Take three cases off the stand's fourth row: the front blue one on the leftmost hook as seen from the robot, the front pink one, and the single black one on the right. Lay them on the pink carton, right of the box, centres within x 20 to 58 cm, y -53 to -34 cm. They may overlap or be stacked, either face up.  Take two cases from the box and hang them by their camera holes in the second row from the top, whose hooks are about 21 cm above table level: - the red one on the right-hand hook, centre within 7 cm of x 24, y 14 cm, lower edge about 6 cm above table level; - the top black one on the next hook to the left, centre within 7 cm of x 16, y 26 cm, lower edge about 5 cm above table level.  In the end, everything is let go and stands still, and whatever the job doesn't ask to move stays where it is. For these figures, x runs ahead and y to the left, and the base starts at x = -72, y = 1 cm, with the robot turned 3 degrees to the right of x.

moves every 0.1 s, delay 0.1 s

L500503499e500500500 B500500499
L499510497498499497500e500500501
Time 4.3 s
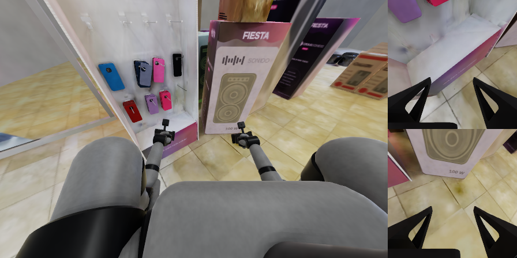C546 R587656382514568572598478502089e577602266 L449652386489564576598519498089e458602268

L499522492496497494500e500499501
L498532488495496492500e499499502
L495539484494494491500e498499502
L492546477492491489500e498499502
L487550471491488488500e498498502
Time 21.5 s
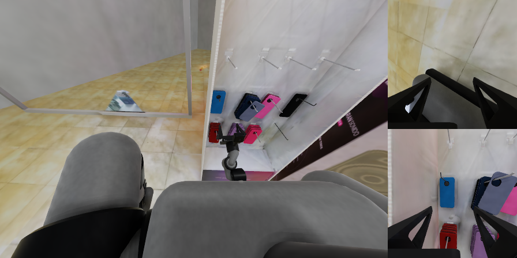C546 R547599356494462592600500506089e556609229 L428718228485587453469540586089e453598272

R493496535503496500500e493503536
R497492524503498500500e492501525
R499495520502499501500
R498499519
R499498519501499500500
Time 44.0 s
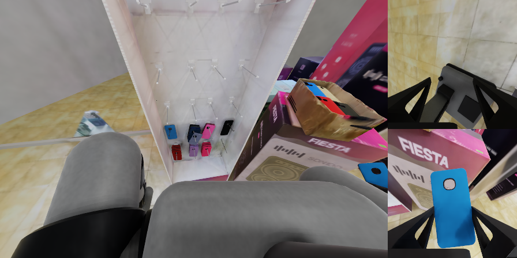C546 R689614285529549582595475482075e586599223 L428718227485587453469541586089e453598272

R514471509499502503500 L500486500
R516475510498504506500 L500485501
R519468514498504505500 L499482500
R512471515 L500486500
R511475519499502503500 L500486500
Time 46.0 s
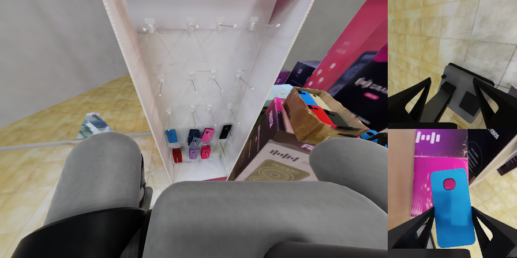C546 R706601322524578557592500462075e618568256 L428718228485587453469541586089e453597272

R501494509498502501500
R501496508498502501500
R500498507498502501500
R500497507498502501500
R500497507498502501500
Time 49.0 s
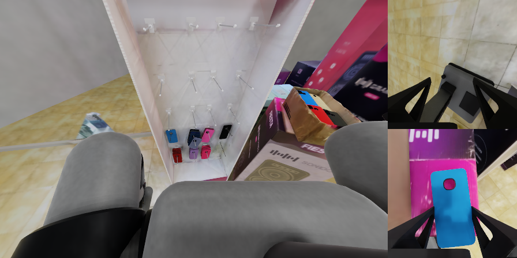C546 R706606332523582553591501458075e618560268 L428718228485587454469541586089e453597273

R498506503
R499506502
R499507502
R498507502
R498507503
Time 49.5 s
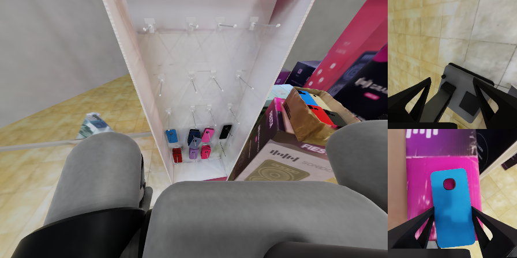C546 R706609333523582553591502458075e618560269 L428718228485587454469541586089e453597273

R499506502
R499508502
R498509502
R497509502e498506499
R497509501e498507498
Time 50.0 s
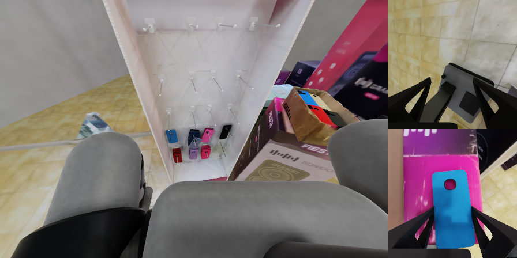C546 R707610333524581554591501458075e618559270 L428718228485587454469541586089e453597273

R500500500500500500500
R500500500
hold
R498503500
R498503500500500501515
R499502500500500500515
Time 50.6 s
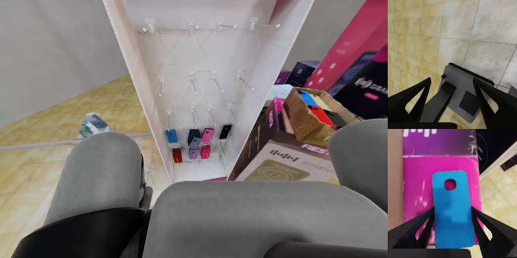C546 R707610333524581553591500458076e617559270 L428718228485587454469541586089e453597273

R498503501500500500511
R498502501
R498503500
R498503500
R498503500
R498503500
R498503500
R497490493505498499500
R495478485509497497500
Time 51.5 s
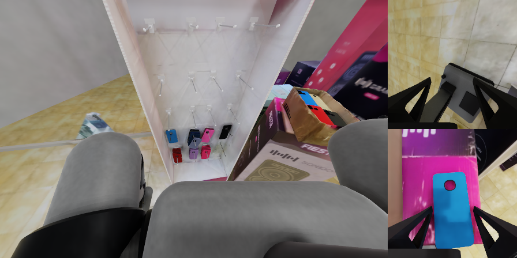C546 R708609333525580555591500458088e617561268 L428718228485587454469541586089e453598273

R494485482506498498500
R491501474505496497500 L500508500
R488505469509492496500 L500516500
R491512473506494497500 L500516500
R485525475503494498500 L501517500
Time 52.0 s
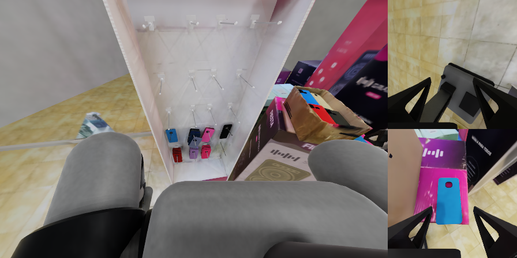C546 R707595322529568568593497463088e615575252 L428718227485587454469541586089e453598272

R478521475505493497500 L500519500
R481517472506494496500 L500520501
R476527478504493497500 L500519501
R471532481504493497500 L500519500
R469530482504493497500 L500519501
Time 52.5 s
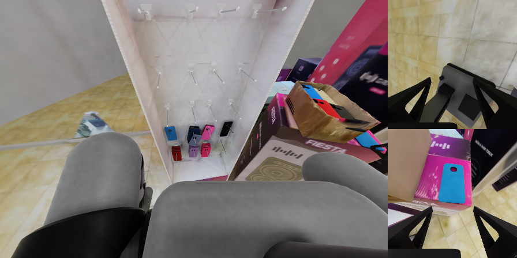C546 R698595311528560575596491472088e607586239 L428719227485587454469541586089e453598272

R481522487502496499500 L500514500
R480523493502496499500 L500514500
R473521499504494497500 L500515500
R468527498504494497500 L500517501
R479527494502497500500 L500513500
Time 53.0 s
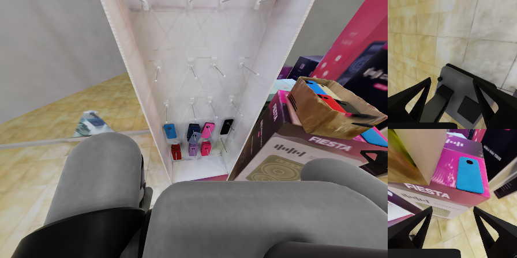C546 R686597308524554581597487480088e598594231 L428719227485587454469541586089e453598272

R481523499502498499500 L500514501
R476520507503496497500 L500515500
R470524510504495497500 L500518501
R479526503502497500500 L500514501
R479523504502497499500 L500514501
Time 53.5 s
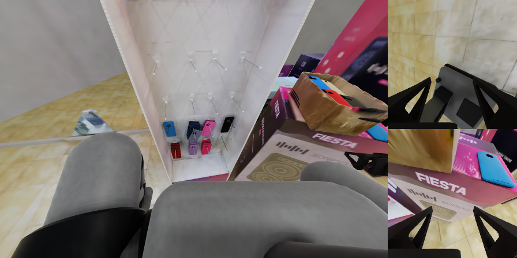C546 R675601310521549584598485484088e589599228 L428719227485587454469541586089e453598272

R476520510503496497500 L500515500
R469525515504495498500 L500517501
R480523507502498500500 L500513501
R481521506502498500500 L500514501
R476519512503497498500 L500515500
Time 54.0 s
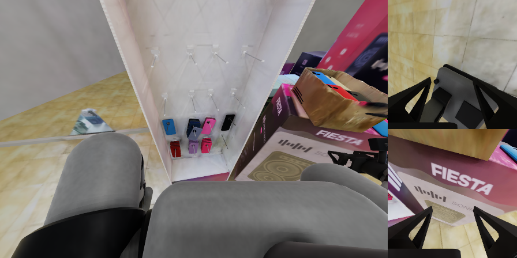C546 R665604315519545587598482488088e582603227 L428719227485587454469541586089e453598272

R469524516504495498500 L500518500
R480521507502497500500 L500514501
R482519506502498500500 L500514501
R476518512503498499500 L500515501
R469523516504496499500 L500517500
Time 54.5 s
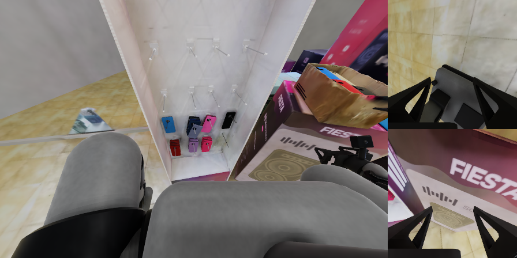C546 R654605322515540590598480493088e576605226 L428719227485587454469541586089e453598272

R480519507503498499500 L500513500
R482518506502499499500 L500514501
R476518511503498499500 L500515501
R469521516505496500500 L500518501
R481519506503498500500 L500514501
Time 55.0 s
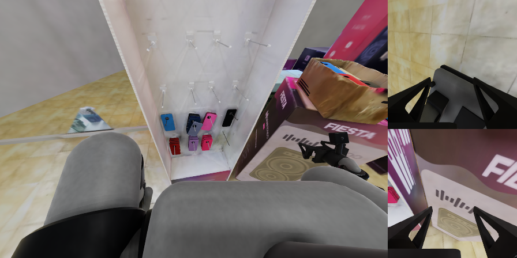C546 R642606330511534593598479496088e571606226 L428718227485587454469541586089e453597272

R481518506502499500500 L500513500
R475517510503498500500 L500515500
R468518514505496500500 L500517500
R482516506503498499500 L500514501
R481517506503499500500 L500514501
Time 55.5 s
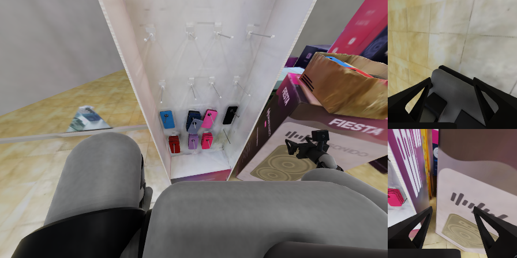C546 R630608336506528596598479500088e566608225 L428718227485587454469540586089e453598272

R475516509505498501500 L501515500
R466519512506497502500 L501518500
R481516505503499500500 L500514501
R480514505503499501500 L500513500
R475513507505499501500 L501515500
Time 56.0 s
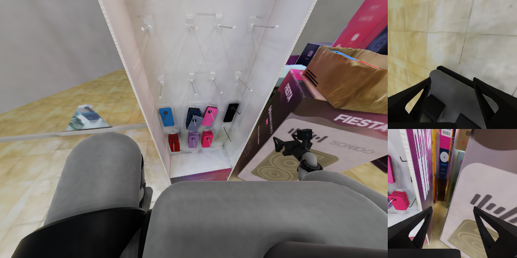C546 R618608342503522598598480501088e561609224 L428718227485587454469540586089e453598272

R466516510506497502500 L500518500
R480515504504499501500 L500514501
R480514504504499501500 L500514500
R473513506505498502500 L500515500
R466515507506497503500 L500518501
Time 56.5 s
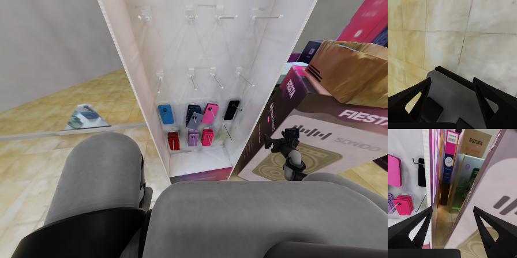C546 R603607348498512599599483504088e557609223 L428718227485587454469540586089e453597272

R480512503504499502500 L500513500
R479512502504499503500 L500513500
R473511504506499503500 L500515501
R465514505507498504500 L500518501
R480512501504500503500 L500513500
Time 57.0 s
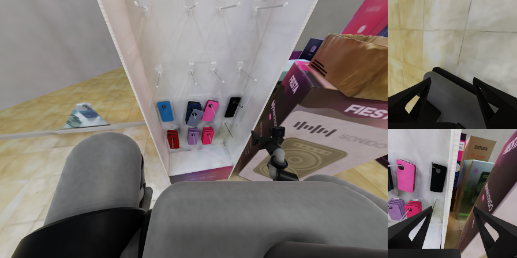C546 R590605351494503600599487506088e554609222 L428718228485587454469540586089e453597272

R479512500504500504500 L500513500
R473510502505499504500 L500514500
R465512503506498505500 L500517500
R481510500504500503500 L500513500
R479511500504499504500e504512495 L501514500
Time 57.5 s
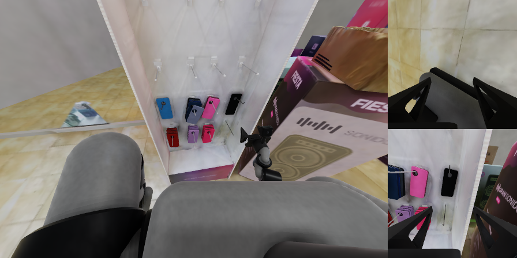C546 R576602353492493599599493508088e551609221 L428718228485587454469540586089e453598272

R473511501505499505500e505514496 L500515500
R463512503506497507500 L500518500
R479511501504499504500 L500514500
R479510501505499504500 L500514500
R473506503506499506500e506516503 L500515500
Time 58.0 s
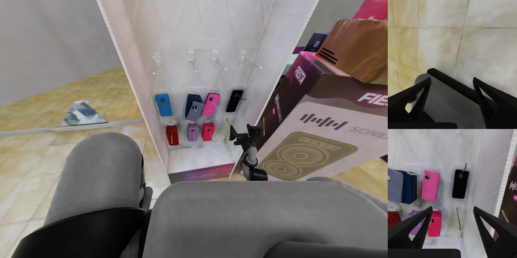C546 R562600355490484598599501510088e551608221 L428718228485587454469540586089e453598272

R465508504507498508500e507519506 L500519501
R480506503504499503500 L500513500
R480506504504499504500 L500507500
R488503503503500503500e509504507 L500503500e500502500
R479502505504499505500e508503511
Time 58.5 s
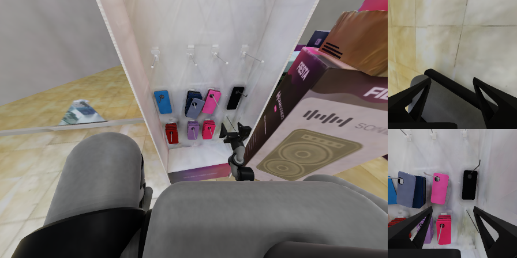C546 R549598356490476597599509513088e552609223 L428718228485587454469540586089e453598272

R477500506506499505500
R482501505504498505500e503502511 Le500500500
Re513501506 Le500500500
R490496507503500503500
R488498506503500503500e502502512 Le500500500
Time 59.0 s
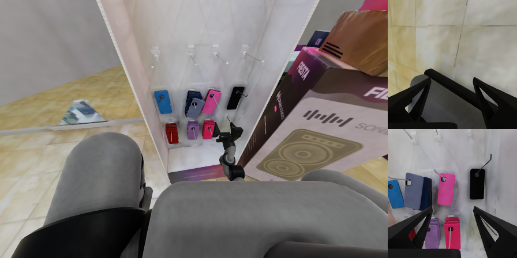C546 R541599359490470595598514515088e556609228 L428718228485587454469540586089e453598272

R494498503e508501508 Le500500500
R492497506503500503500
R490498506502500503500e499501511 Le500500500
R487498507502500504500
R491497512502500503500
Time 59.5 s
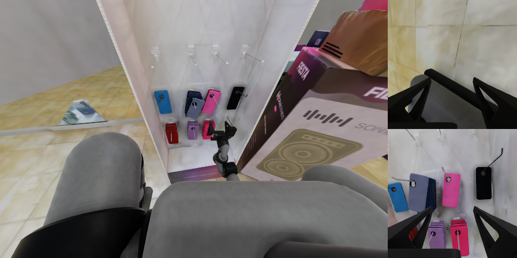C546 R535599362491467594597518516088e557610234 L428718228485587454469540586089e453598272

R489498517
R493496516
R494496513
R495498510
R496498508
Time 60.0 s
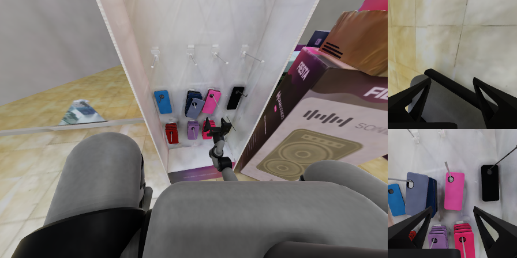C546 R531599368491466594597519516088e554610241 L428718228485587454469540586089e453598272

R497498507
R497497507
R497497507
R497497506
R499498503
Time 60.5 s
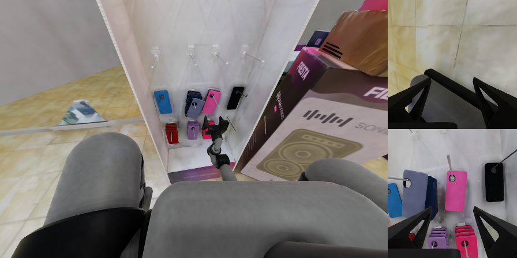C546 R529599372491466594597519516088e553610245 L428718228485587454469540586089e453598272

R500498501
hold
hold
hold
hold
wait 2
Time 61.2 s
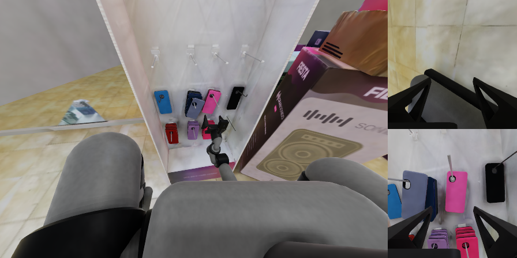C546 R529598372491466594597520516088e552610246 L428718228485587454469540586089e453598272

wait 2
Re505501503 Le500500501
R499500515500501502500
R498499530500501504500
R500496523500501504500e498497524 Le500500501
R503492521501502504500
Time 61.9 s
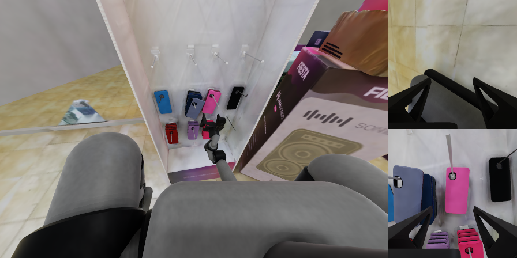C546 R527598379493466594596522515088e551609252 L428718228485587454469540586089e453598272

R502498523499501503500
R499500526499501503500
R502496523500501503500e488494520
R500498512
R500499509
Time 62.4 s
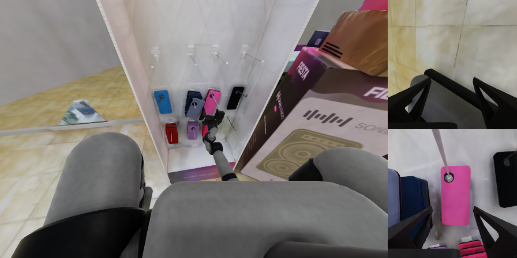C546 R527596389497466594595528513088e547606263 L428718228485587454469540586089e453598272

R500503511
R501501512
R501497507e489498504
R501498506e487499502
R500503506
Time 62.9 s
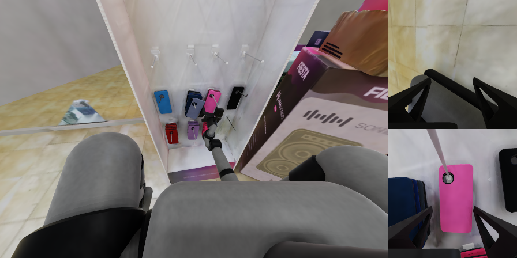C546 R527595393496465594595527514088e545605266 L428718228485587454469540586089e453598272

R500505506
R500504507
R501499507
R501498504501500499494e493499503
R501500502500500499494e494500500
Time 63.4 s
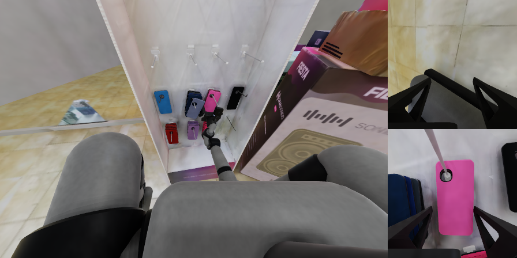C546 R527596396497466594595527513087e543603268 L428718228485587454469540586089e453598272

R501502500500500500488
R501505499499499500488
R501505499499499500488
R501506499499499500488
R500506499499500500494
